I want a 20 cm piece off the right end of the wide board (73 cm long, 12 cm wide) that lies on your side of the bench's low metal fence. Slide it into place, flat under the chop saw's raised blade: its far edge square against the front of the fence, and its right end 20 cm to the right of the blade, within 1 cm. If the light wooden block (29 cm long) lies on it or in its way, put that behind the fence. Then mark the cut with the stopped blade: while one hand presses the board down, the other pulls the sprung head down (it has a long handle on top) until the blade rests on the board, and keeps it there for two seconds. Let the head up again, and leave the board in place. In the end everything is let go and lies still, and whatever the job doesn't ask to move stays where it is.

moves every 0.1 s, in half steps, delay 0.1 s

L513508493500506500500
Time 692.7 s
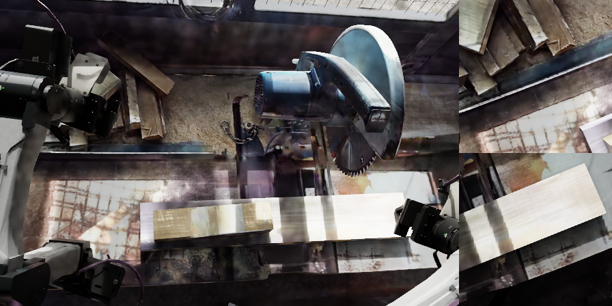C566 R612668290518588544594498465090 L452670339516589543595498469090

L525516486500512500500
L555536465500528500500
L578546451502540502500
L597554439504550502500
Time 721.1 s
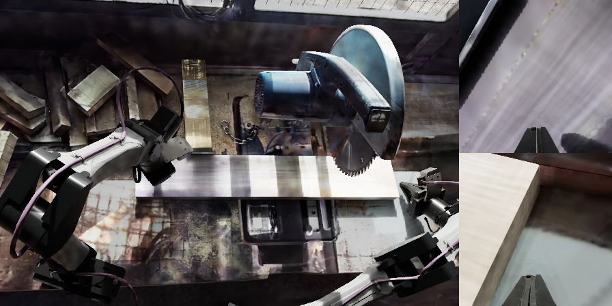C566 R653740333472556578594502533000 L481734330512599508562499421000

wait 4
R496500498
R490500499
R478500498
R476478502501500494500
R480476504499500490500
R487476507499502488500
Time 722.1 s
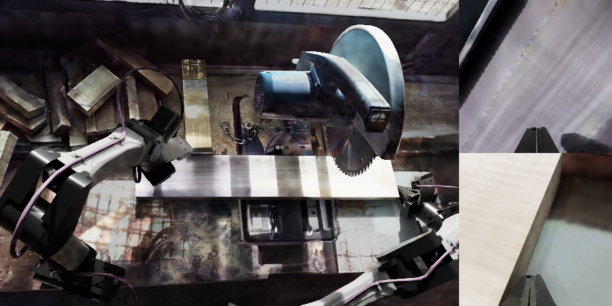C566 R649743332469555578594505533000 L481734330512599508562499421000

R485476507499500490500
R479476508497500494500
R473476508
R471476509
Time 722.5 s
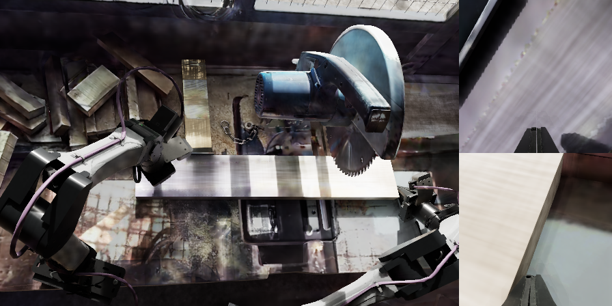C566 R649743332473555579595500532000 L481734330512599508562499421000

R467478509
R460478507494498503500
R460478507494496505500
R460478507495496506500
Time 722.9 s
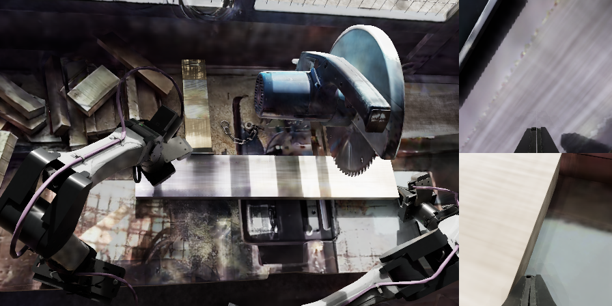C566 R649743331476556579595498531000 L481734330512599508562499421000

R461478509495496508500
R463478509495496508500
R461478509495494506500
R463478509495494506500
R465478509497494508500
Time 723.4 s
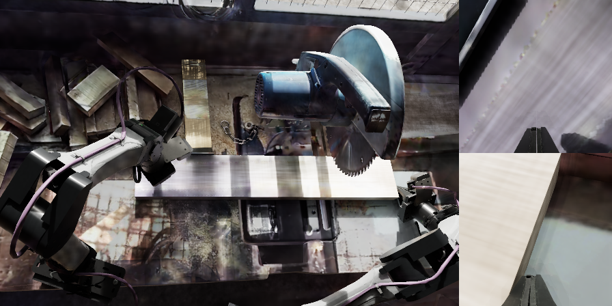C566 R649743331476557579595497531000 L481734330512599508562499421000

R469482509499496508500
R474486506501496508500
R484492503503498506500
R494494503
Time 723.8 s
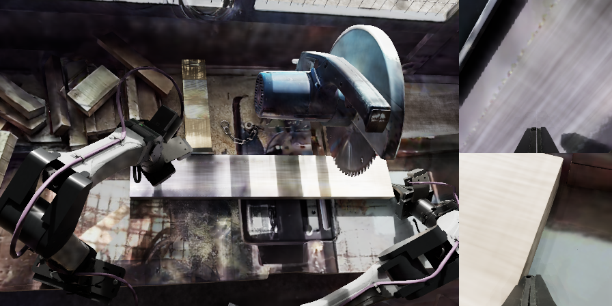C566 R645741332474558577595500532000 L481734330512599508562499421000

hold
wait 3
R504490500
R510484499
R515460491
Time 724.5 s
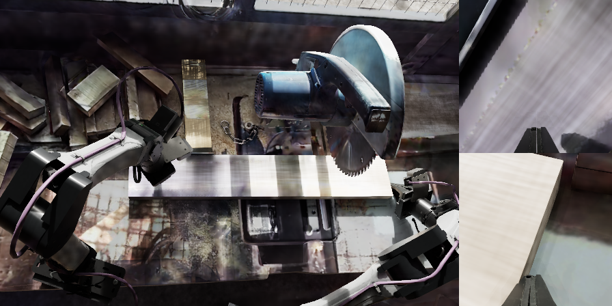C566 R644740332473558577594501533000 L481734330512599508562499421000

R525438482
R517422464500506496500
R514412449497512490500
R504410427490526483500
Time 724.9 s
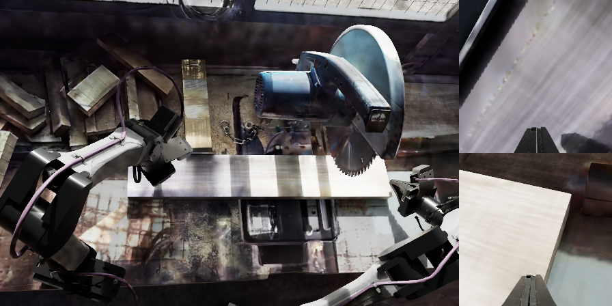C566 R639730331465554577593511534000 L481734330512599508562499421000

R503408419488536475500
R504418411483548469500
R517430412479556464500
R520440412475560462500
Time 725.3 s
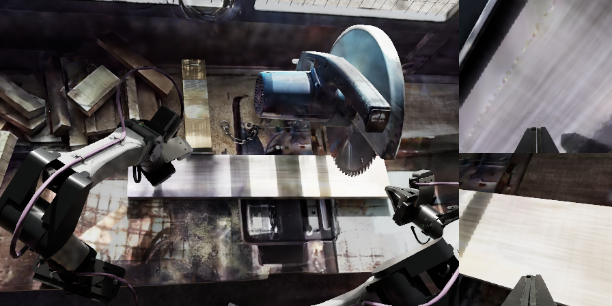C566 R625715321471556578596516524000 L481734330512599508562499421000

R525444414473564462500
R535452421475562464500
R544458428477558466500
R564476448481548468500
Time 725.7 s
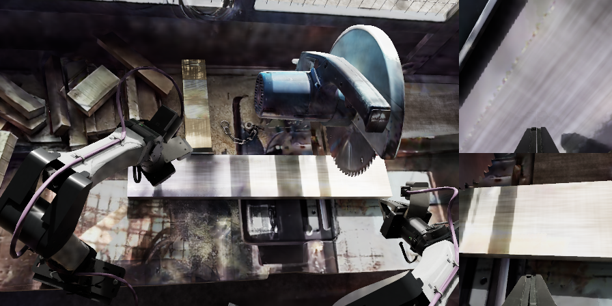C566 R614703309489565575599514503000 L481734330512599508562499421000

R573494464483538471500
R582506475486530473500
R584510479488524473500
R583508481489522471500
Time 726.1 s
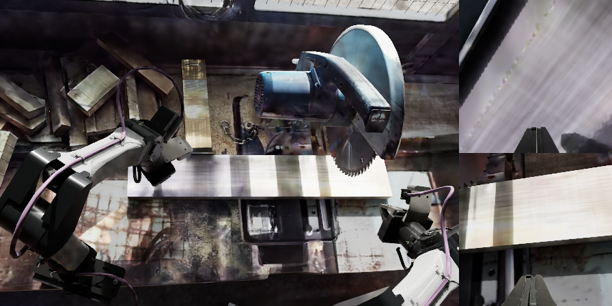C566 R612700306496568573599514492000 L481734330512599508562499421000

R581506481491520471500
R581506483491520471500
R581506483491518471500
R573504486493516470500
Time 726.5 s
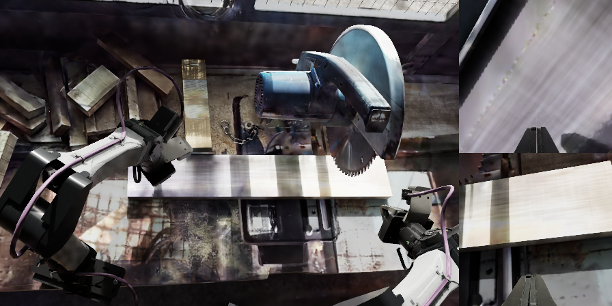C566 R614701305498569572599513490000 L481734330512599508562499421000

R563502491494514474500
R550502498496510478500
R534500501497506484500
R524500502499504490500
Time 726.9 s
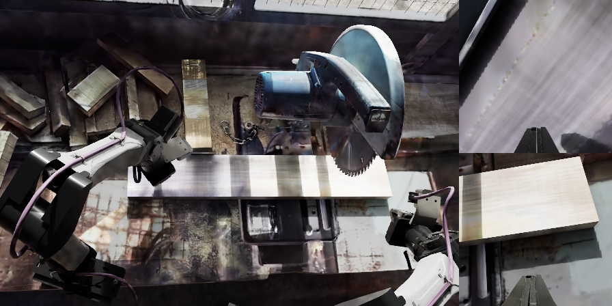C566 R620701303508571570599504485000 L481734330512599508562499421000

R514500501
R506498501
hold
R498498502
